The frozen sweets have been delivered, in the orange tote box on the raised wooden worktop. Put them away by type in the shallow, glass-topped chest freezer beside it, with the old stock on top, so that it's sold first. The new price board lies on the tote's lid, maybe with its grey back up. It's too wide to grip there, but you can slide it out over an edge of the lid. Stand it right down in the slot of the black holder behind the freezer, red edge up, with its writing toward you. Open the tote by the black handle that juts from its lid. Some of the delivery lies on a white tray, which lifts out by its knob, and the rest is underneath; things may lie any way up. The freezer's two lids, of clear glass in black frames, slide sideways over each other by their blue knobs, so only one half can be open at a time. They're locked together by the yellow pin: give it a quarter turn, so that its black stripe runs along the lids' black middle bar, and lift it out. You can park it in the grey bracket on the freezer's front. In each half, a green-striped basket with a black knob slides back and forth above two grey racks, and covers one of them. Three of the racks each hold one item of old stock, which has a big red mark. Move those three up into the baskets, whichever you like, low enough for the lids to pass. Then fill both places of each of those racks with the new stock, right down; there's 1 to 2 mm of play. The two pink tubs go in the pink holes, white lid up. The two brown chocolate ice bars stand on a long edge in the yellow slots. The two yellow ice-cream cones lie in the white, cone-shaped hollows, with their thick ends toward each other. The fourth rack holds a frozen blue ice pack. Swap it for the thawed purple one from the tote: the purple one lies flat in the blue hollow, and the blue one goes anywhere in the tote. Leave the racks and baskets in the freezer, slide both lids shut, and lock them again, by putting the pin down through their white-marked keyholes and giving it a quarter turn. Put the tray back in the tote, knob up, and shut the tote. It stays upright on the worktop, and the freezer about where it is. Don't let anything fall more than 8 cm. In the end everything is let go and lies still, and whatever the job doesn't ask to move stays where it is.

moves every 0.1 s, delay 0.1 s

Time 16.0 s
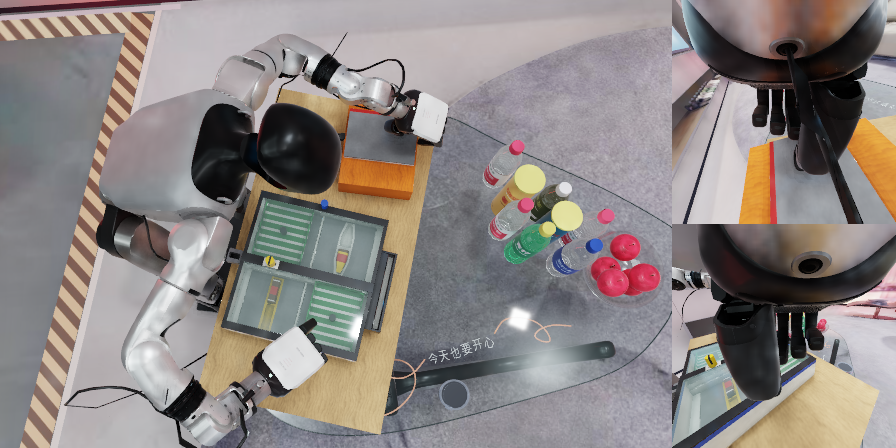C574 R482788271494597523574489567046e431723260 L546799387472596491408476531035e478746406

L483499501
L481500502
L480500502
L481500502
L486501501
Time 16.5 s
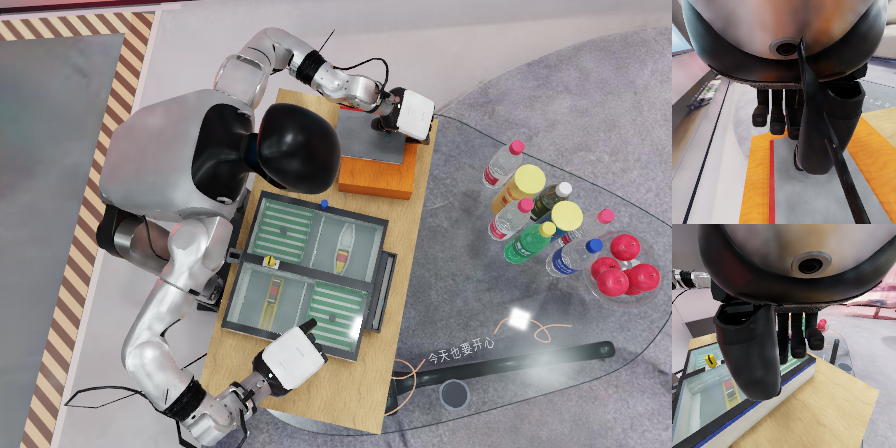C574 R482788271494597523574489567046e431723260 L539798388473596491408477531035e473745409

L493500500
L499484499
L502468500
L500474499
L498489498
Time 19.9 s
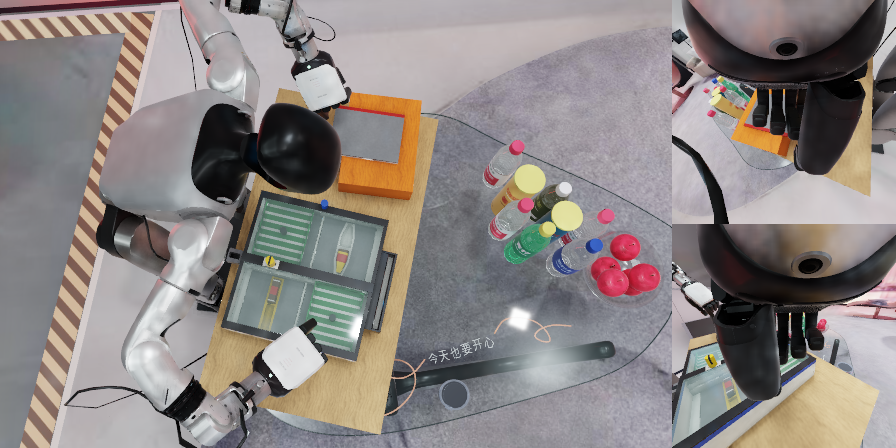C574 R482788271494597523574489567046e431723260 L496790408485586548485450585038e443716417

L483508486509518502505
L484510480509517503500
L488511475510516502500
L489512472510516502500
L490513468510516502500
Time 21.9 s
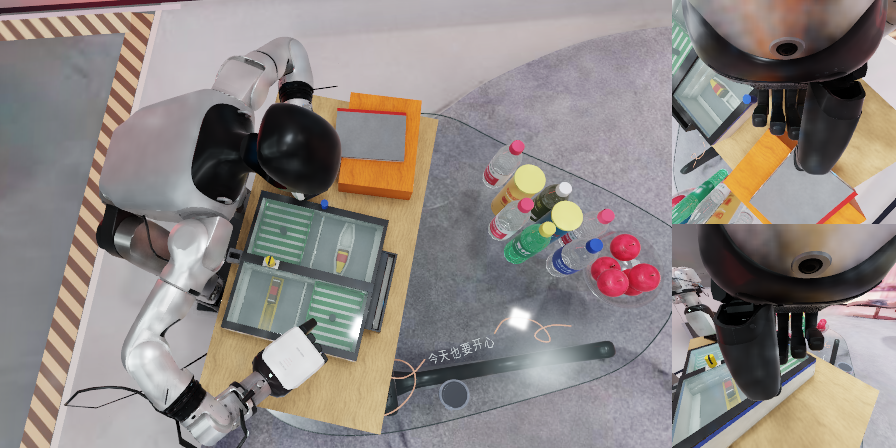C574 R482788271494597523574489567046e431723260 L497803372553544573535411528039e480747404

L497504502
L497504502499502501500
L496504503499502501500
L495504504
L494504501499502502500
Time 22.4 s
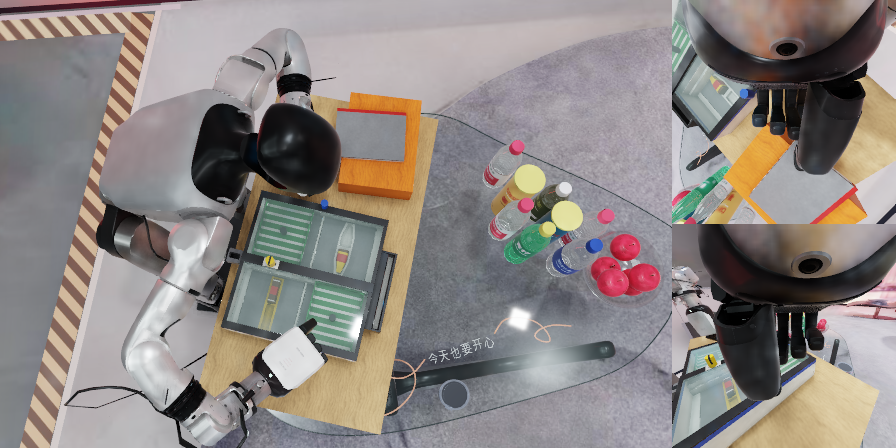C574 R482788271494597523574489567046e431723260 L499803374555542572531410529039e478745407

L492504498499502503500
L490504497499502503500
L489504498500502504500
L489504498500502504500
L490505499500501504500
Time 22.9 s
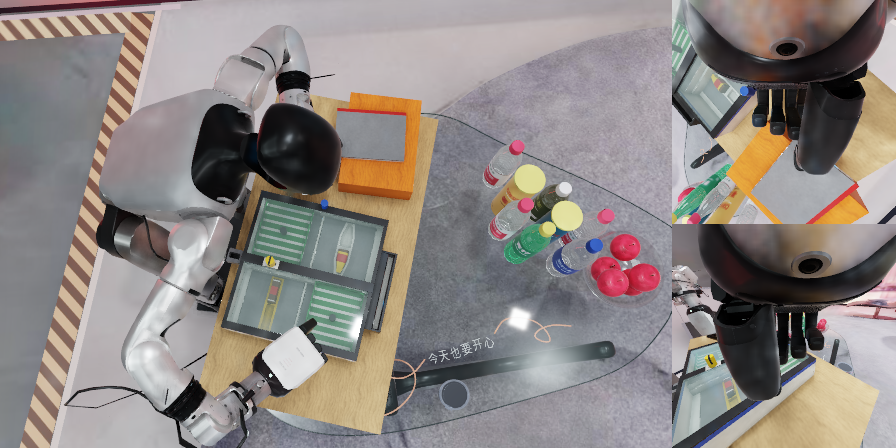C574 R482788271494597523574489567046e431723260 L500803374556542571531410530039e478744408

L491504499500501504500
L493503499
L495502499
L498501499
hold
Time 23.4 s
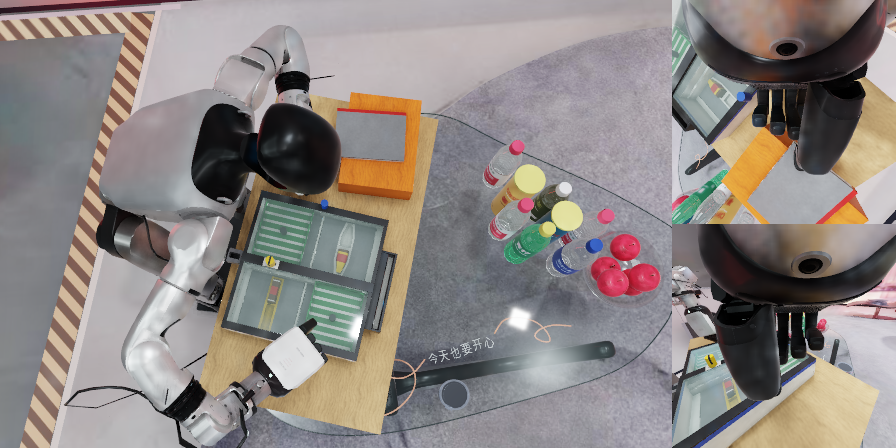C574 R482788271494597523574489567046e431723260 L497804374555544571534411529039e478744408

hold
hold
L504500503500499498500
L508500506499497497500
L512500509499495495500
L516498509498494494500
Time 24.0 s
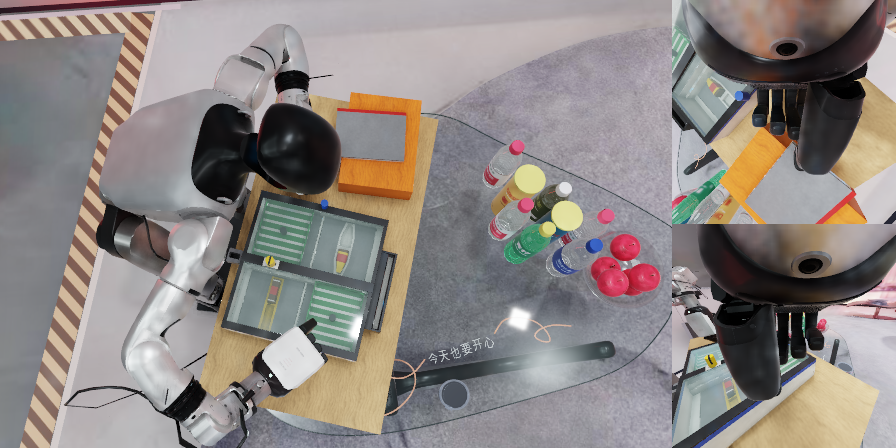C574 R482788271494597523574489567046e431723260 L499804376554543572532410530040e477743409

L516498509498495494500
L515498509499495494500
L512498506499496495500
L508498503499498497500
L505498502
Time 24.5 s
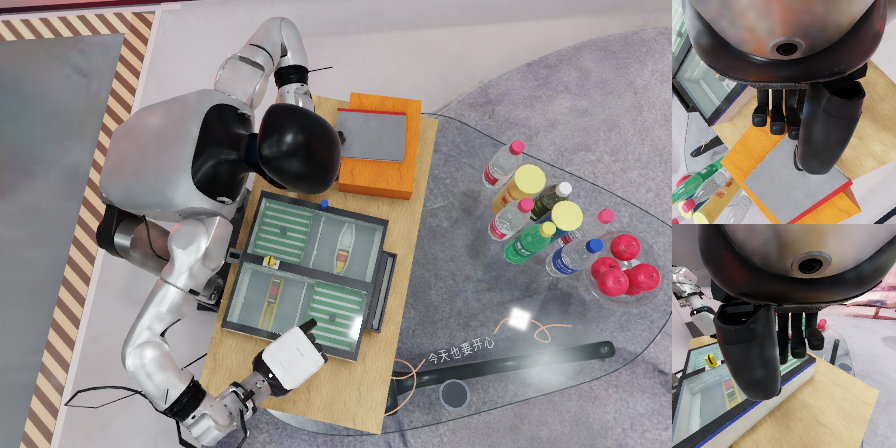C574 R482788271494597523574489567046e431723260 L502805378552543574526410534040e476741410

L504498502500499498460
L503499501500499499460
L503499501500500499486
L501500500500500500495
L501500500500500500495
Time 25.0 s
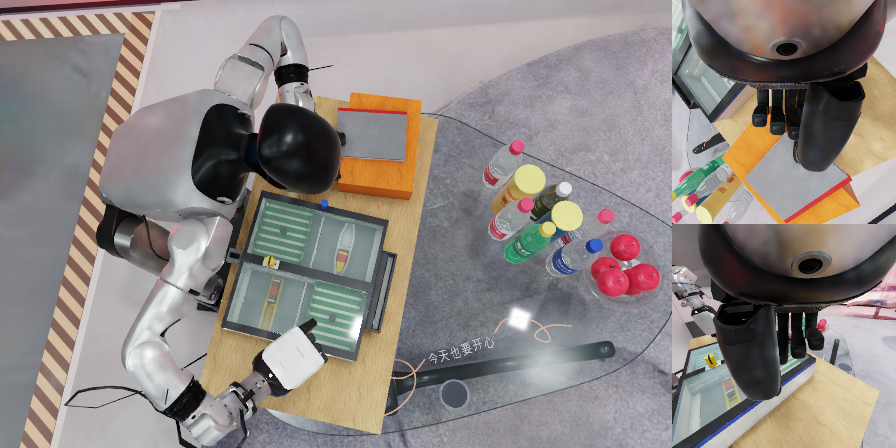C574 R482788271494597523574489567046e431723260 L504804379553541574524409533010e476740411

L500500500500500500495
L496500500
L493500500
L491500500
L489500499
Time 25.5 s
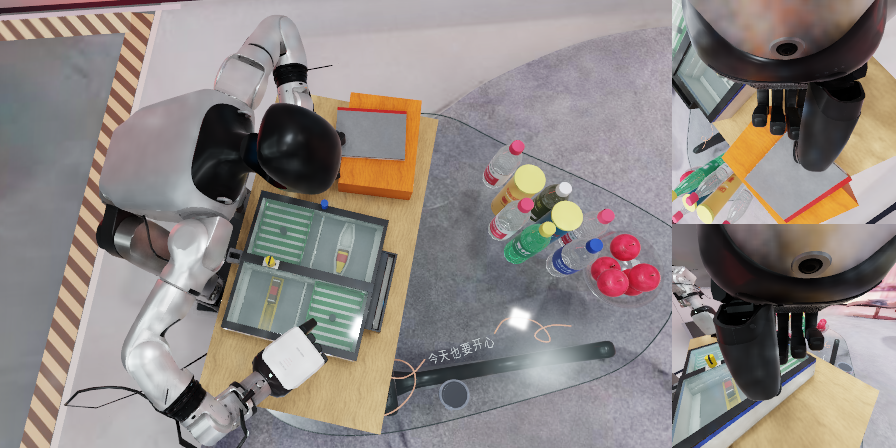C574 R482788271494597523574489567046e431723260 L503804379553540575523409533010e475740411

L488500498
L487500498
L489501498
L491501498
L493501498
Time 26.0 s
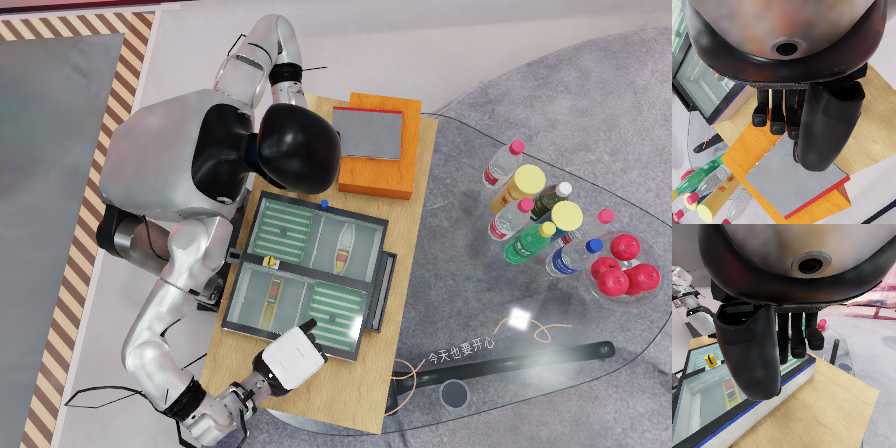C574 R482788271494597523574489567046e431723260 L500803380553540575523408533010e474741411

L494501498499500502532
L495501498499500502532
L494502498499500502519
L497500500500500500506
hold
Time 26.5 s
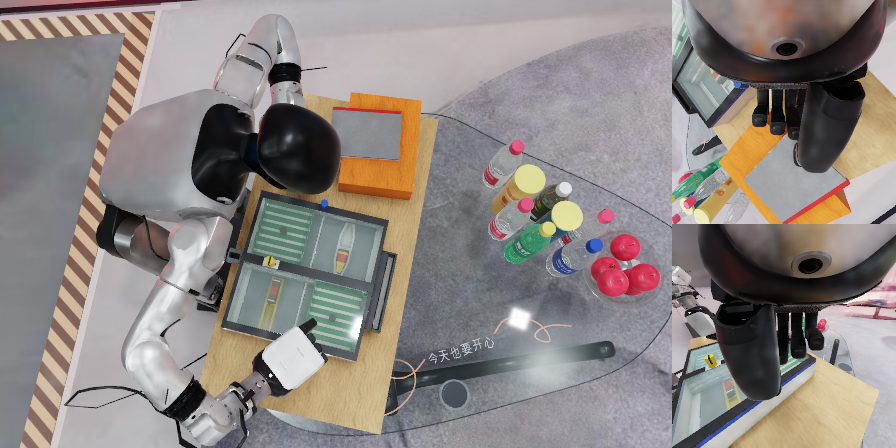C574 R482788271494597523574489567046e431723260 L498804379552542574525409534028e474741411

hold
hold
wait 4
L505501500503503498500
L510501500506506496500
L514501502508509495500
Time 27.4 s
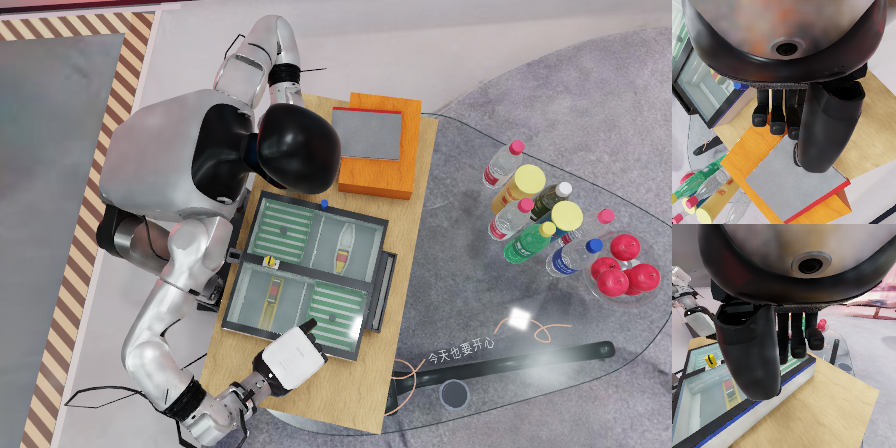C574 R482788271494597523574489567046e431723260 L500804378555539574523408532028e474742411

L515501504510509494500
L509501504507506496500
L505500503504503498500
L502499503502501499467
L502500503501500499467
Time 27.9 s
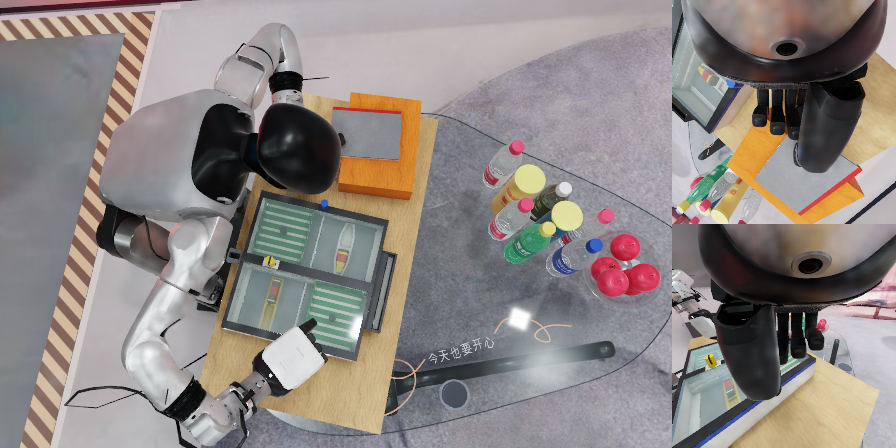C574 R482788271494597523574489567046e431723260 L503804379563531572521405523010e475744409

L502500502501500500492
L501500502501500500495
L501500502501500500495
L501500502500500500495
L501495502
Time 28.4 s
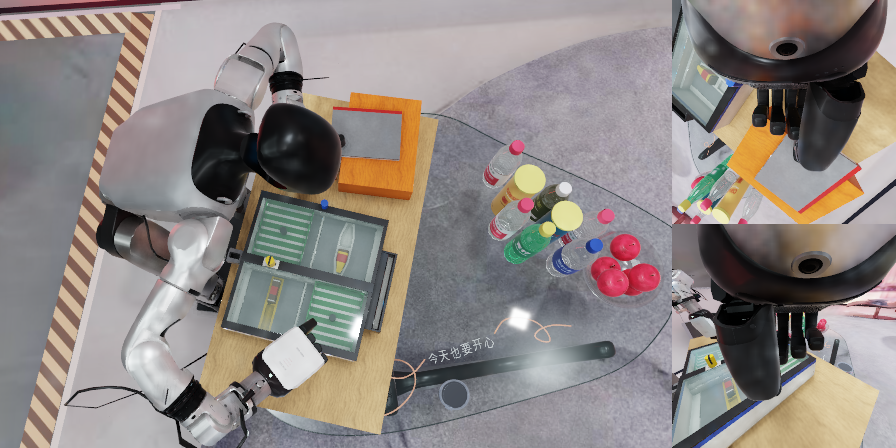C574 R482788271494597523574489567046e431723260 L503804379563531572521405523009e475744409

L500490501
L500486499
L501484499
L502483499
L502483498
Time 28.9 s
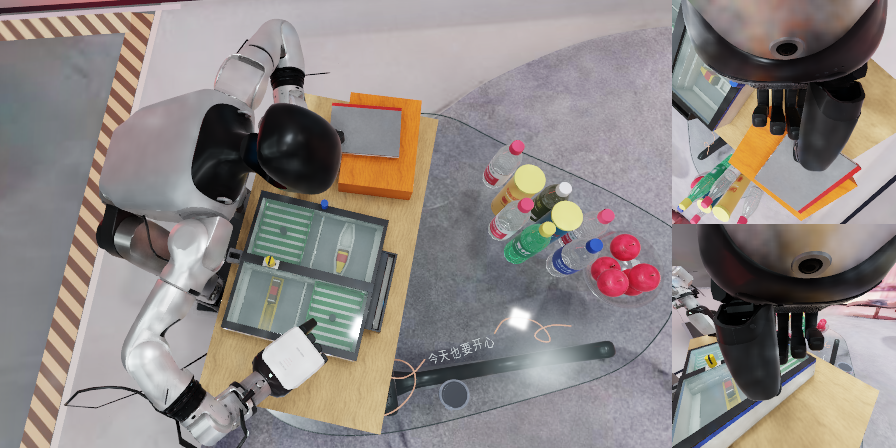C574 R482788271494597523574489567046e431723260 L503800380562531572522405522009e476742410

L503488498
L503493499
L503496499
L503496499
L503497499
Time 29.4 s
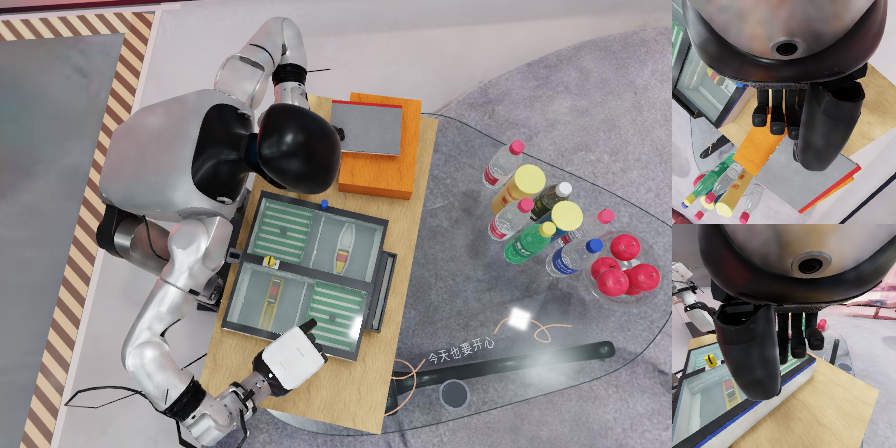C574 R482788271494597523574489567045e431723260 L503798380562531572522405522009e477741410

L503497499
L502498499
L502498499
hold
hold
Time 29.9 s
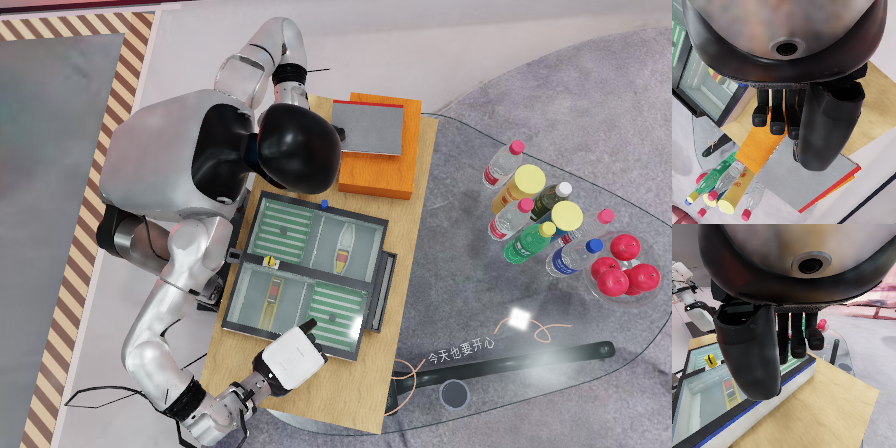C574 R482788271494597523574489567045e431723260 L504797379563530572520405523009e478741410

hold
hold
L502490495498496502495
L505479490495491504495
L507477485491486507495
L504481484489483510495
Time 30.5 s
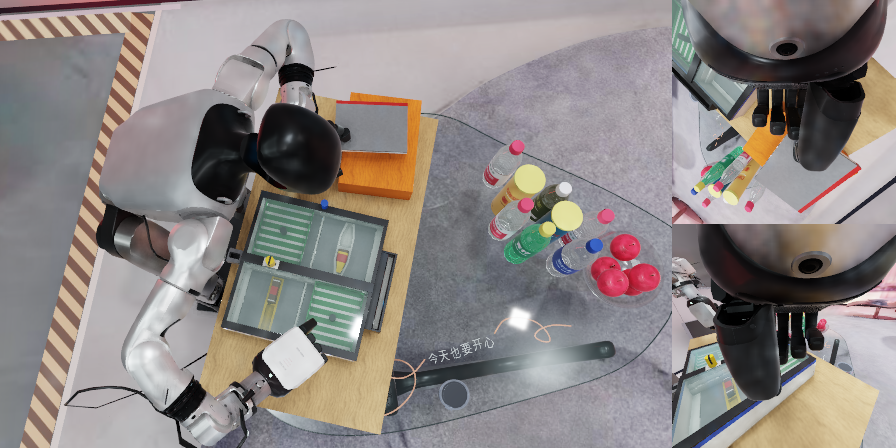C574 R482788271494597523574489567045e431723260 L507791375557536574520407530009e483740408

L505483484489481511495
L507483485490480511495
L508483484489480511495e525477492
L508482483489481511495e522474494
L508483482487481511495
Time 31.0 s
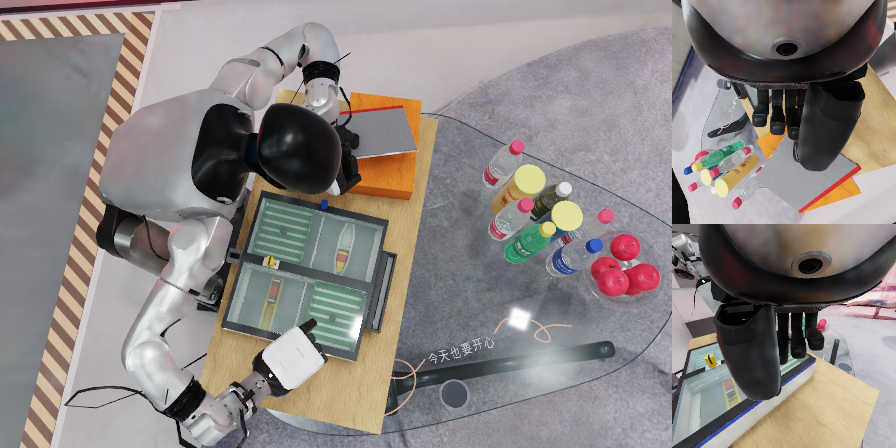C574 R482788271494597523574489567045e431724261 L513781367532554578520416550009e493734403

L506485479486482512495
R503493513501497494500 L510483480485483510495
R506486526501493489500 L513480479485484507495e508482498
R508485528500491488500 L510484483488488506495e505483499
R508484530499490488500 L511484483488488505495
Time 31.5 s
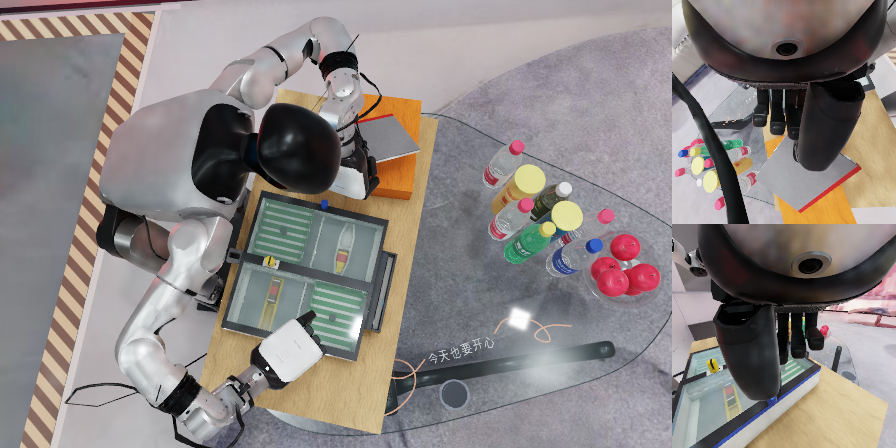C574 R483785278501597524569482570045e427725262 L516774359508570571519429568009e498727402

R509482532500490486500 L509486481486488507495
R508484528500491488500 L511484482487489505495
R508484529500491488505 L514481480485489503495
R508482533500490486505 L514479478483489503495
R506484529500492488500 L513480479484491503495
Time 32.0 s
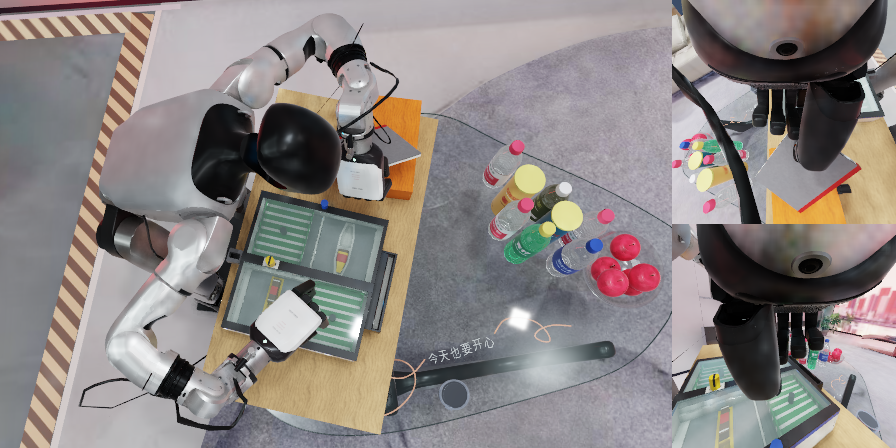C574 R486777290517595526555469578045e423727265 L518770353491580559515442580009e499724401

R506484530500491487500 L515478478483491503495
R507482532500490486500 L516476476481490503495
R506485527500491488500 L514479479483492502495
R505484528500491488505 L514477477482491502495
R505481531500490485505 L515474474479490503495
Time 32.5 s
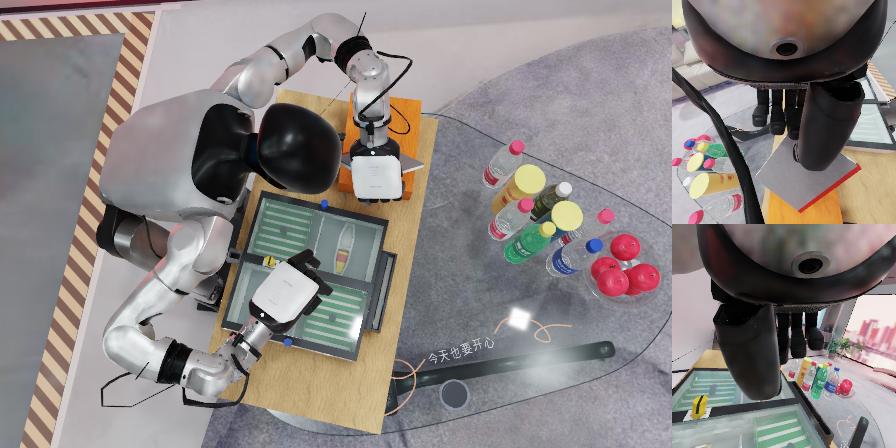C574 R490771301531591528539461584045e420732268 L522764347481588543509458590009e499724401

R507477535499489482500 L516471470476488505495
R506477535499488481500 L518469469476487505495
R505478533498489481500 L518468469476487505495
R505478531498489481500 L518468470475487504495
R505478529498489481500 L518466470474488504495
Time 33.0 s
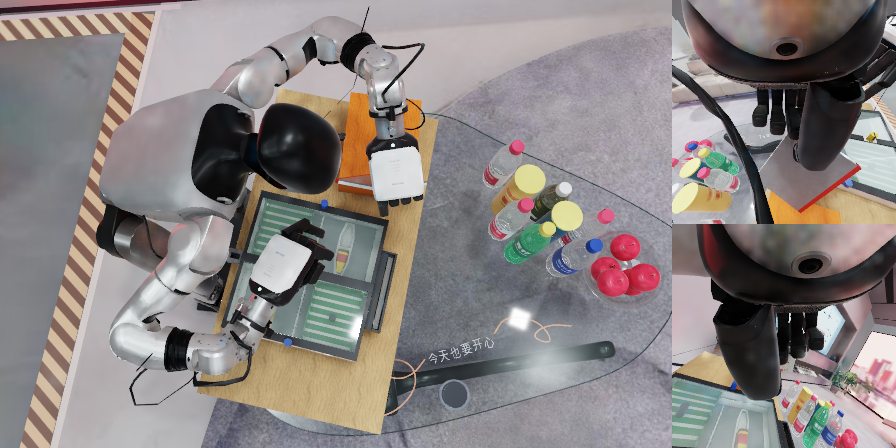C574 R494760314553579531513456589045e421737269 L527756337468594513495485599009e500725400

R505478529498489481500 L518466470475488504495
R501487520499493489500 L515471478481491502495
R498495512500496496500 L511478487488495500495
R497500506 L508483494493497498495
R498501504 L507484495494498498495
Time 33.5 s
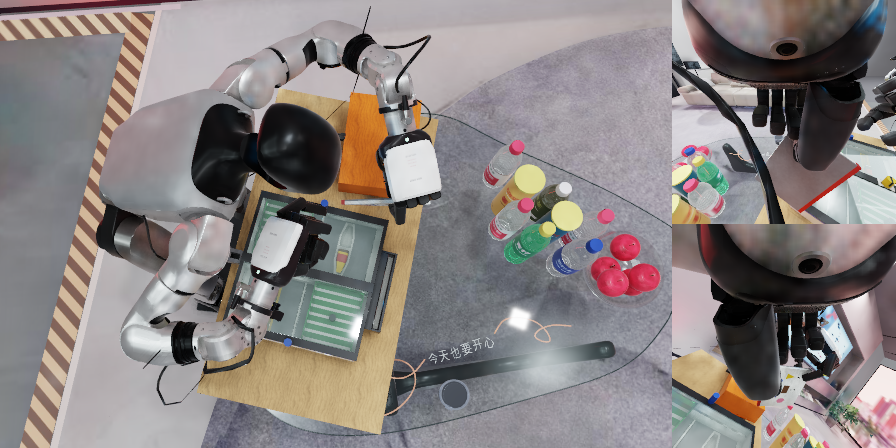C574 R496754320562570534498457590045e423741269 L531751331462592494486501599009e500726400

R498501504 L506484494494498498495
R498501504 L507484495494498498495
R498500503 L505487496495499498495
R499500502 L503491497497499498495
L502495499
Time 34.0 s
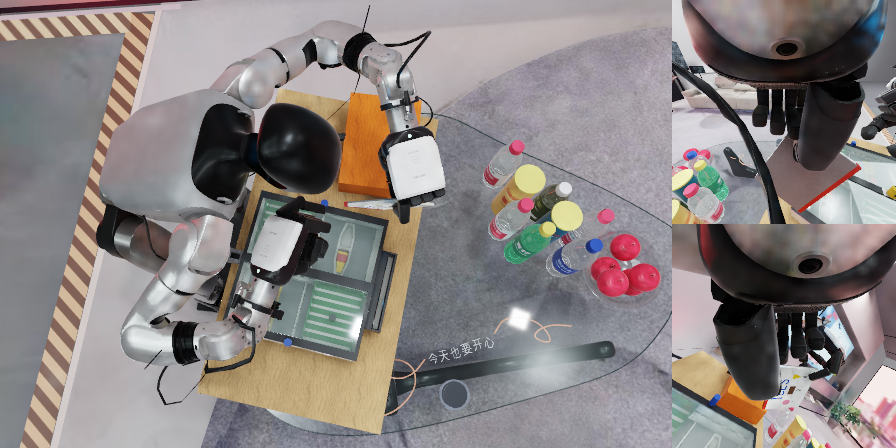C574 R495755321561571535497457590045e423741269 L532748330464593489484506599009e500726400

L501498500
hold
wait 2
R504489516500495496500
R508478532501491492500
R511481532502490487500
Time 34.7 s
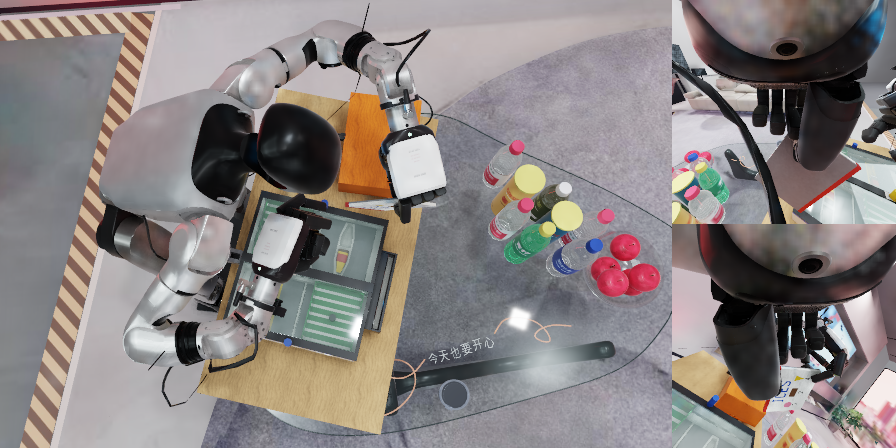C574 R497752326563568538490459591046e426742268 L532747330465593489484506599009e500726400

R513492520503493487500
R510502508501496491500
R509507503500498495500
R509508500500499496500
R510508499500500496500
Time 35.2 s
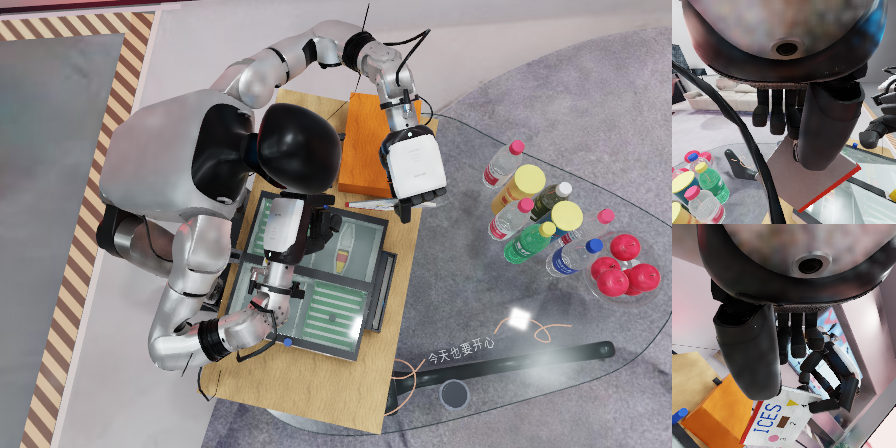C574 R501750332569557545476459588046e434746266 L532747330465593489484506599009e500726400

R508508499500500496500
R508506500499500496500
R508506500499500496500
R508505500500499496500
R505504500
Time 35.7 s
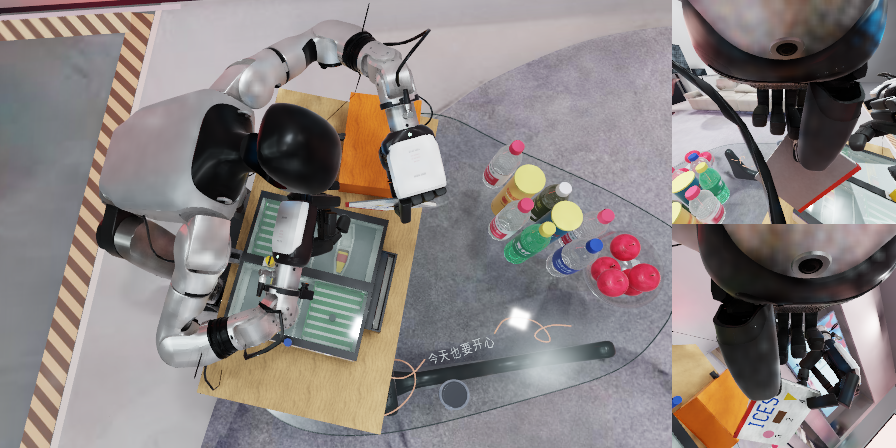C574 R504752332571553546473460588046e436749267 L532747330465593489484506599009e500726400

R503502499
hold
hold
hold
R506503501
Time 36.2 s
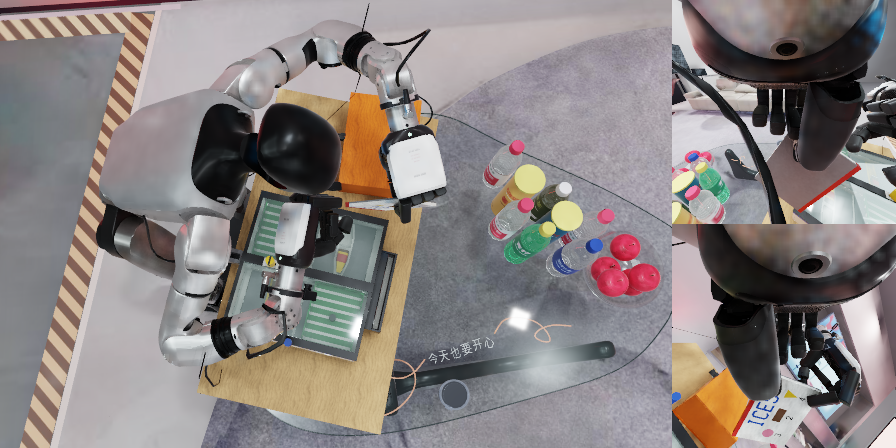C574 R505753332572552547472460587046e438750268 L532747330465593489484506599009e500726400

R510507502
R513510503
R513511503
R511511502
R509510502
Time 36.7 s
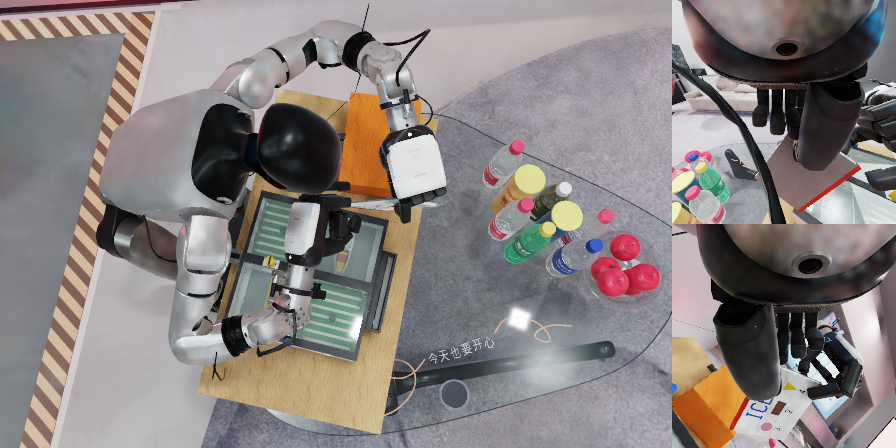C574 R510756333572552546472460587046e441752268 L532747330465593489484506599009e500726400

R508507502e506497497
R505503502e504494495
R505503501
R507501502
R508502501
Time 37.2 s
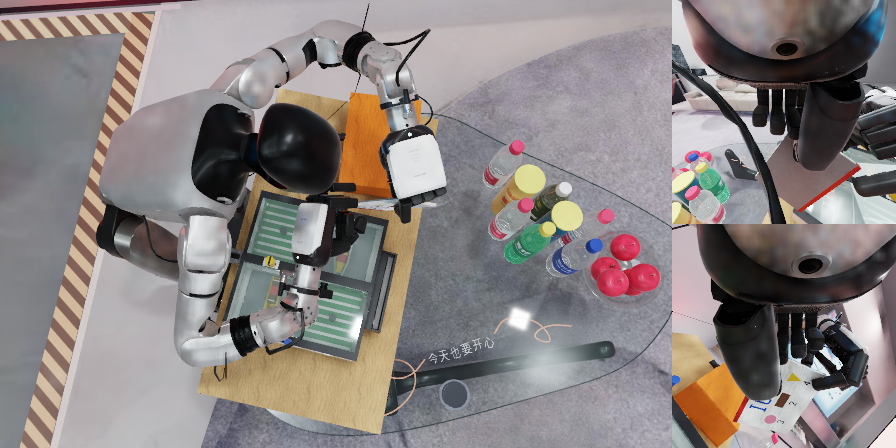C574 R512759333572552546473460587046e444751267 L532747330465593489484506599009e500726400

R507503501
R504502501e503496497
R502500501e501495496
R501498500500501499460
R501496500501501500460
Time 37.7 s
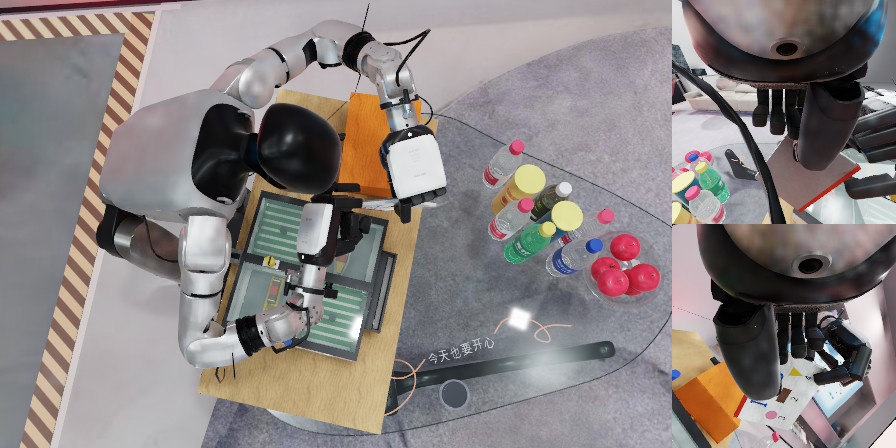C574 R514761334572552546473461588027e446751267 L532747330465593489484506599009e500726400

R501497500500501499477
R501496501
R501496501
R500497500
R500497500
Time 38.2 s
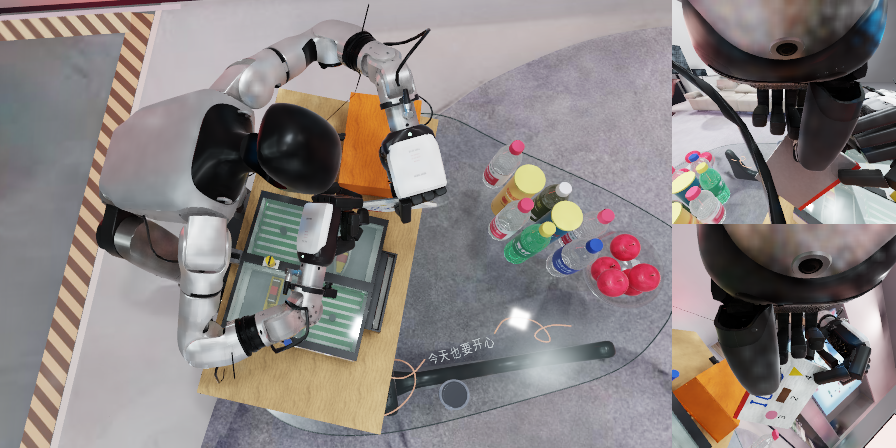C574 R514761334572553545473461588009e446751267 L532747330465593488484506599009e500726400

R500497500
R500497500
R500498500
R500498501
R500498501
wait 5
L499500500500501501540
L499500500500501501540
L500501500500500501529
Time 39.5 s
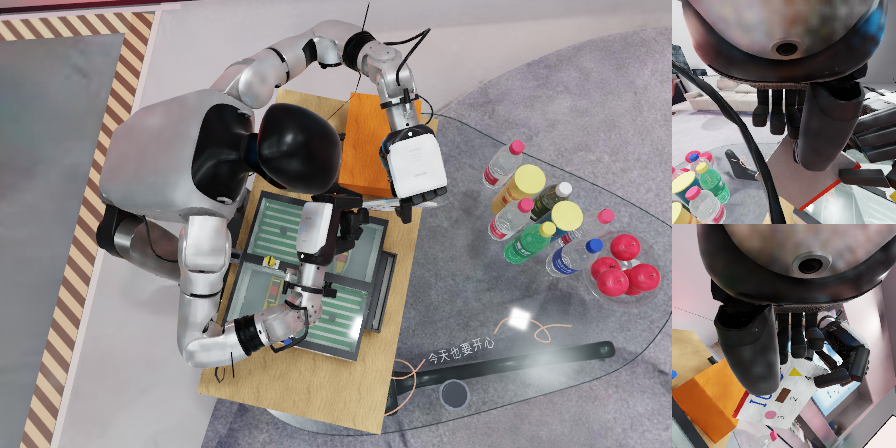C574 R514759334573550546472460587009e445751267 L533747330464593488484506598034e500726400

R501505498 L499500499500500500511
R501505498 L500500499499500500507
R501505498 L500500499499500500505
R500503499 L500500499500500500505
L501500500500500500505
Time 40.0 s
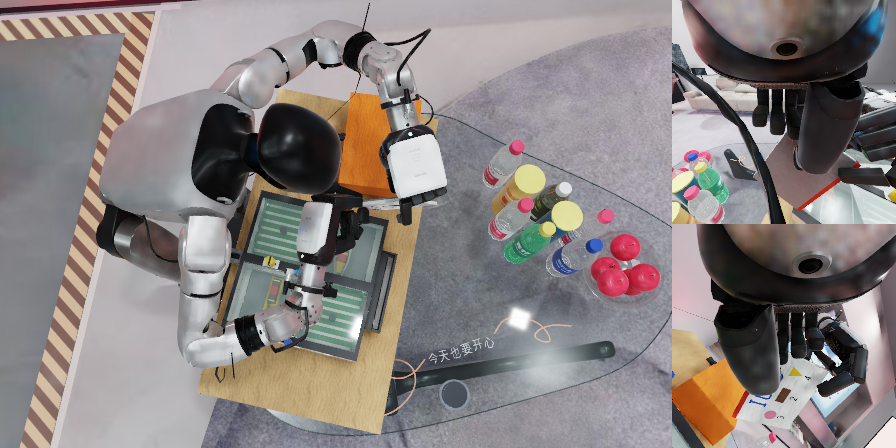C574 R514760334573552546473461588009e446751267 L532747330464593488484506599040e500726399

L505490498
L509480496
L511473495
L511475496
L507486499
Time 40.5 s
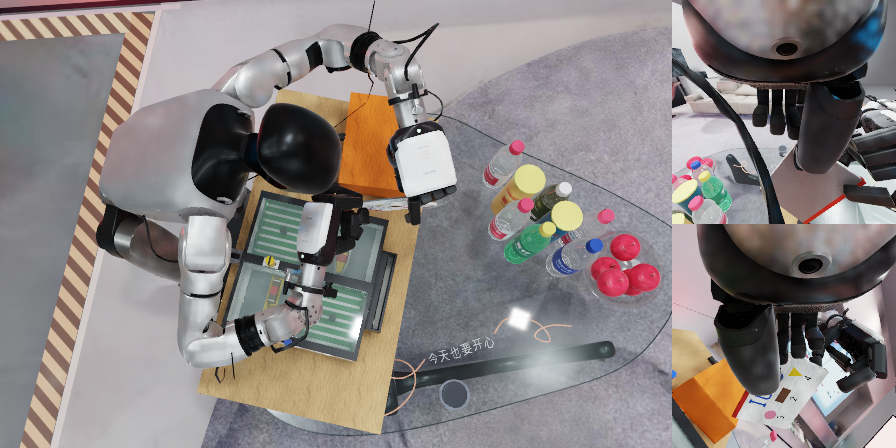C574 R514760334572552545473461588009e446751267 L536738327465593487484508598040e503723396

L503497501
L500502502
hold
hold
hold
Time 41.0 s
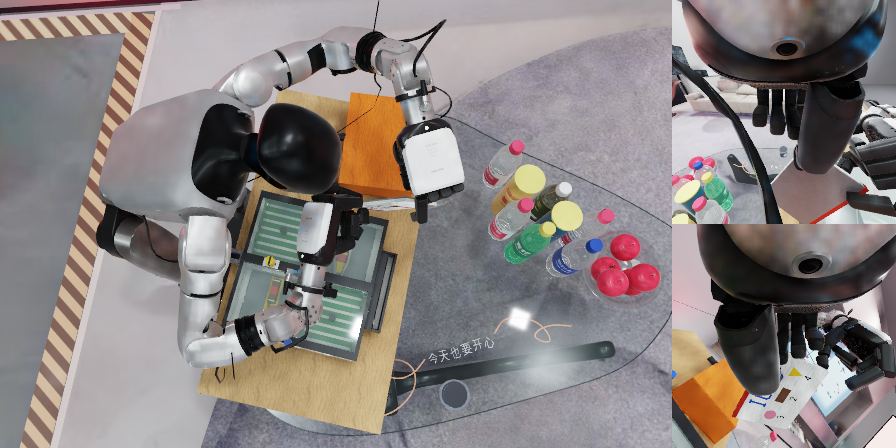C574 R514760334572552545473461588009e445751267 L537737328464593488484506599040e505721393

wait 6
R500501495506503505497 L504495502500496502500
R500502489512507510497 L508490505501492503500
R501502485516510512497 L514502509502486506500
R502500484517511511497 L519518512503482509500
R502499484517511511497 L523529516504478510500
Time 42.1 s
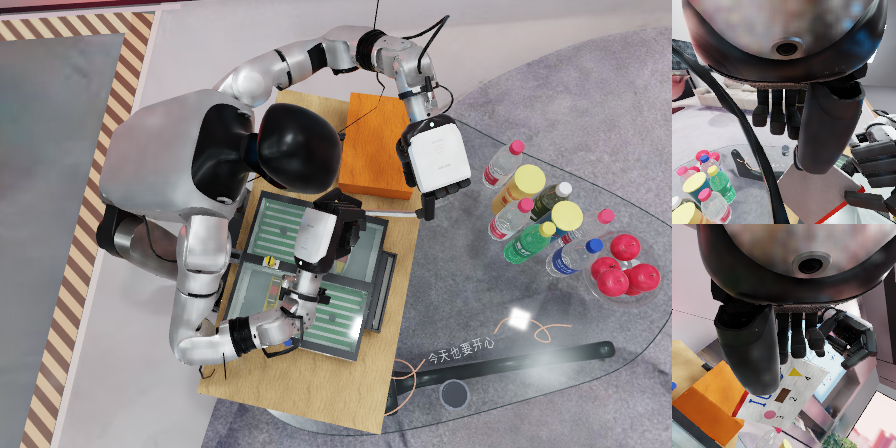C574 R514762330569555546489445583009e440752269 L541738330460590485472503596040e505721393

R501500484518510511497e485499504 L525530516504478509500
R501500485518510512497e486498503 L525530516504477509500
R501500485518510512497 L525529515504478509500
R500500486518510512497 L525531515504477509500
R500501485517510512497 L524533517504477509500
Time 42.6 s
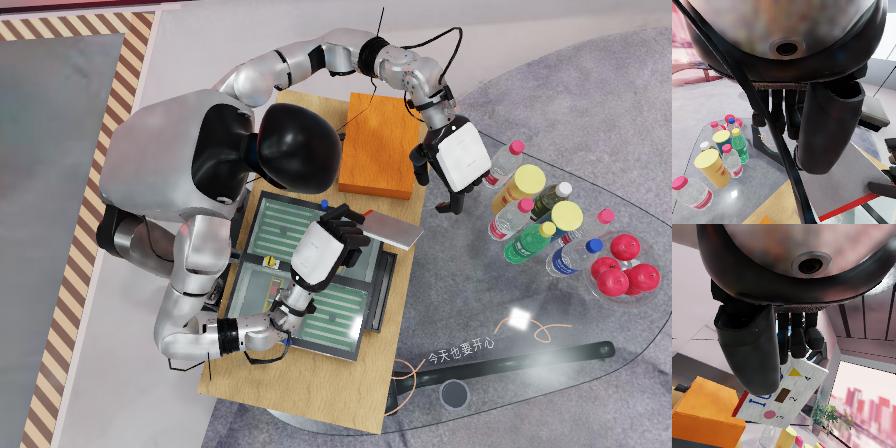C574 R514763322567556550513426565009e433752271 L550750336452584476443492582040e505724393

R500501485516510512497 L521536518502478507500
R500501487516509511497 L518539517501479506500
R500501491511506508497 L513528513500484503500
R499501493510505507497 L509527511498486500500
R498501493510505508497 L505532512496487498500
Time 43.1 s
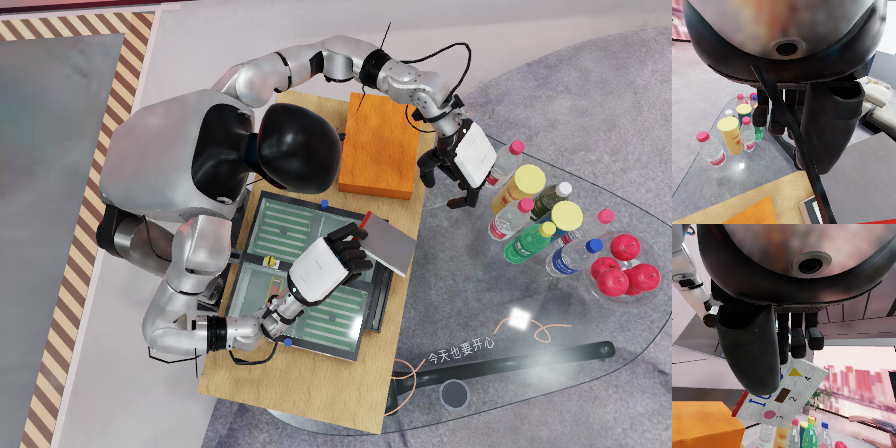C574 R515763316565555552533418547009e428752273 L556766342451579462425484564041e502730394

R498502492512506508497 L503535512495487497500
R499501493512505508497 L502530510493488494500
R499501493511505508497 L500529509491489493500
R498502494511505508497 L497530508490490492500
R498500496508504505497 L501515505492493492500
